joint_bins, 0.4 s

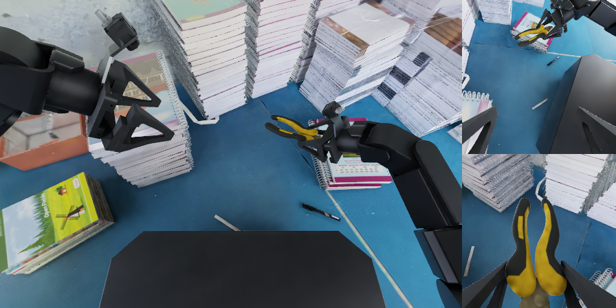R joints -8 28 8 -93 -31 46 43, 529 -180 327, 50 63 -60, 81 -58 7, 57. L joints 32 -55 -33 126 82 -9 -67, 435 142 524, 19 -69 -70, -89 -42 18, 89. Torso joints 317. Base. Camera 218 27 784, 49 0 -87, 0 -100 0

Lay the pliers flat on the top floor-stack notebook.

146 118 111 122 169 95 110 43 128 128 128 128 128 128 128 231 128 128 128 128
